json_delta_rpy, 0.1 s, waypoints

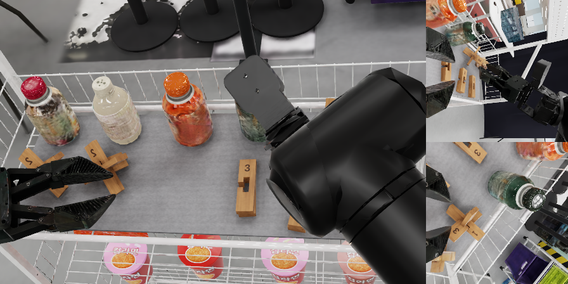R 605 -162 92, 65 2 -76, 47 -79 39, 36. L 492 103 152, 33 -92 -20, -94 -31 -15, 27. Camera 151 -202 733, 56 24 -79, 14 -97 -19

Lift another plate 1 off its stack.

{"right": {"position": {"x": -7.4, "y": 6.2, "z": -1.4}, "rotation": {"roll": 5.6, "pitch": 0.5, "yaw": -8.0}, "grip": 0.37}, "left": {"position": {"x": 0.2, "y": 0.2, "z": 0.2}, "rotation": {"roll": -0.1, "pitch": -0.3, "yaw": -0.3}, "grip": 0.30}}
